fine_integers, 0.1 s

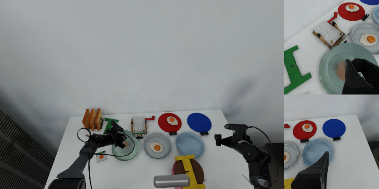R 260 -365 264, 71 -9 -70, -12 -99 1, 97. L 353 167 157, 49 -51 -71, -73 -68 -1, 22. Camera -101 59 959, 70 -2 -71, -5 -100 -2
25986,-36460,26402,28406,-1604,11949,9749,35313,16721,15670,24309,-10644,10148,2201

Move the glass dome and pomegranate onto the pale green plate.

25984,-36458,26397,28412,-1582,11947,9854,35257,16662,13587,24305,-10564,9977,0
